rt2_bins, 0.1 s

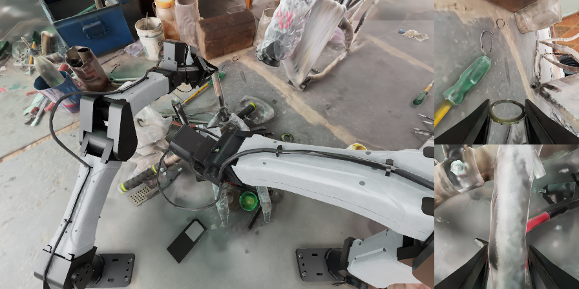R 256 5 65, 40 6 -91, 19 -98 2, 43. L 641 3 77, 54 -74 -40, -6 -51 86, 37. Camera 56 0 551, 48 -2 -88, -2 -100 1

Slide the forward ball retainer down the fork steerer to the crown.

0 128 128 128 129 128 128 191 126 129 128 128 128 128 185
